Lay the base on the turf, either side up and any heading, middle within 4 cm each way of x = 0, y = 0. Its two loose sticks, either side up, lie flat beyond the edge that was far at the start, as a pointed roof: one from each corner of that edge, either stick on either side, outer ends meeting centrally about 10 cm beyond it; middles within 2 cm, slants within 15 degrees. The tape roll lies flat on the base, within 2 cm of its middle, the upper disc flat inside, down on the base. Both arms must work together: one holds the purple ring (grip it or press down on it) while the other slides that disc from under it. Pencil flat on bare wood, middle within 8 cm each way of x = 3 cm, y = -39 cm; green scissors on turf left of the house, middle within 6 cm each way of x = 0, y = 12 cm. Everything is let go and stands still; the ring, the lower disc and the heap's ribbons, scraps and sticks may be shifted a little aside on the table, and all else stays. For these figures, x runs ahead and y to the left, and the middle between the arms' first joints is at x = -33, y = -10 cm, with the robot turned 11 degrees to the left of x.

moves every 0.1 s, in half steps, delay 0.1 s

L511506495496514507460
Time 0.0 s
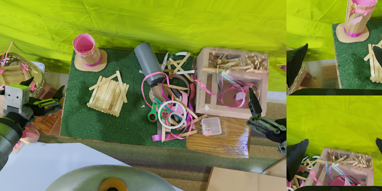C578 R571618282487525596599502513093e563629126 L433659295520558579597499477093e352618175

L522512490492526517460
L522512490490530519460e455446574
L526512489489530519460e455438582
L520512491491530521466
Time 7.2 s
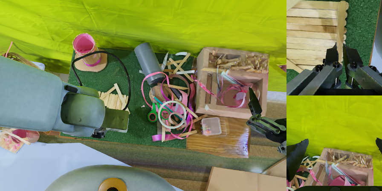C578 R571618282487525596599502513093e563629126 L471689265502600501488501401008e420539271

L505498480500494500500e514492498
L506500482e518490497
L502498485500498500500
L500498485500496500500
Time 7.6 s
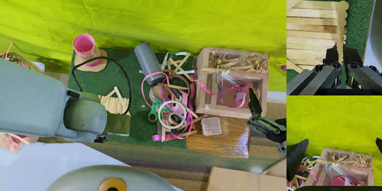C578 R571618282487525596599502513093e563629126 L473689262502600500491501400008e422539271

L503498487500496500500
L504498491
L501498496
hold
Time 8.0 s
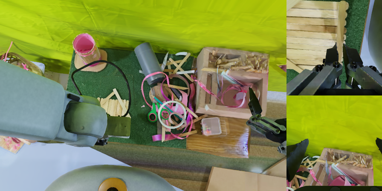C578 R571618282487525596599502513093e563629126 L473689261502600501493501400008e422539271

hold
hold
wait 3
L500496500500500500512
L500494500500500500512
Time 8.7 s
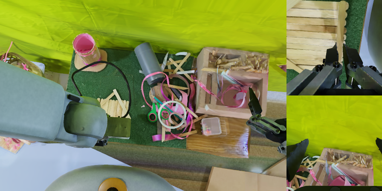C578 R571618282487525596599502513093e563629126 L473689260502600500493501400010e422538271

L504480507500506500510
L505466511500510500500
L510472524502522499500
L513486526500534500500
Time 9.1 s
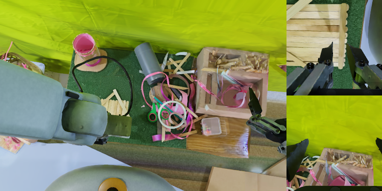C578 R571618282487525596599502513093e563629126 L474684262502600500484501401020e423535270

L515494533500536500500
L514494538502534499500
L512492538502534499500
L511492536500536500500e500502500
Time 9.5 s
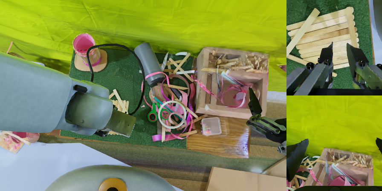C578 R571618282487525596599502513093e563629126 L477683267503600499458500409020e426532268

L512492538502536501500e491512504
L518494537502532499500
L519494532499534498500
L514494538500536500500e489514507
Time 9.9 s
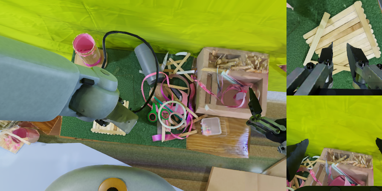C578 R571618282487525596599502513093e563629126 L480681273502600499438501422020e427532268

L510492537502532501500e476524512
L515494527499524498500
L513496519500520500500
L504498515501512502500e478524510
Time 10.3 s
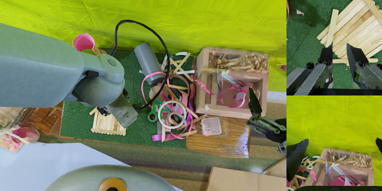C578 R571618282487525596599502513093e563629126 L483680279502600499421501438020e424535270

L503498512500510500500e464532513
L507500513499510498500
L508498514500514500500
L506498515500516500500e480526509
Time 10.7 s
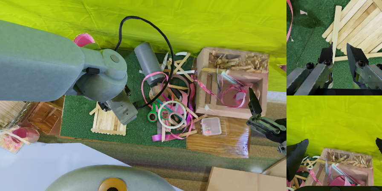C578 R571618282487525596599502513093e563629126 L484680281502600499417501444020e421538271

L504498515500514500500e470534510
L504500507
L503498503
hold
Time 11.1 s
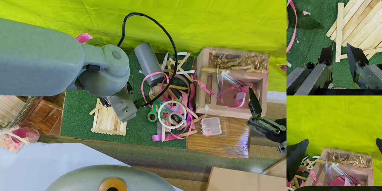C578 R571618282487525596599502513093e563629126 L485679283502600498413501451020e419542272

hold
L498516501
L498530501
L498536499e487548512
L498528499e480550511
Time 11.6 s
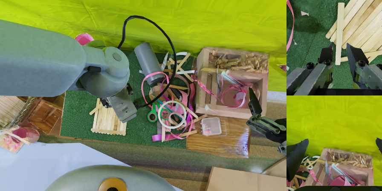C578 R571618282487525596599502513093e563629126 L484684283501600499413501451020e418545273

L501516498
L502512499
L501512502
L501516502e483538505
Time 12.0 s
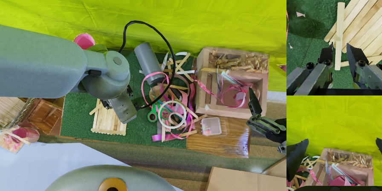C578 R571618282487525596599502513093e563629126 L485687282502600498413501451020e416551274

L499518502e479542506
L499516498
L500510500
L501506502
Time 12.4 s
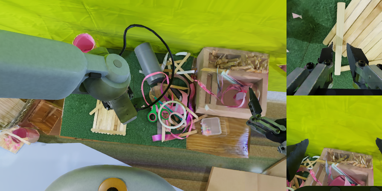C578 R571618282487525596599502513093e563629126 L484689282502600498413501451020e414556275

L501504502e492514502
L501504502e492514502
L501504502
L499504502
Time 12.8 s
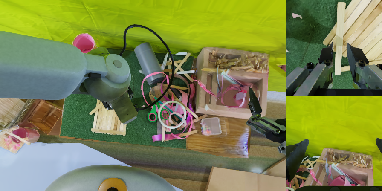C578 R571618282487525596599502513093e563629126 L484689282502600498413501451020e413557275

hold
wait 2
L499502502502502499486
L501502502502502499486
L501504502500500500491
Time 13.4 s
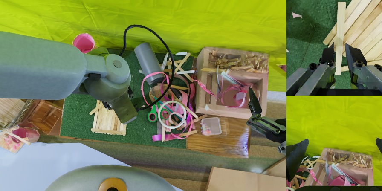C578 R571618282487525596599502513093e563629126 L485689282502600499413501451012e413557275

L498502501
hold
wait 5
L499488502
L499474504
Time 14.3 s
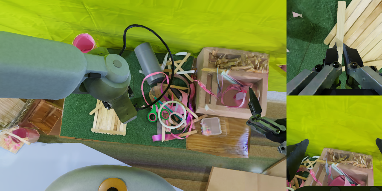C578 R571618282487525596599502513093e563629126 L484689283501600499413501451009e413557275

L504476532500506500500
L510486553500510500500e494514502
L506492554502506499500e492522502
L509496543501504498500
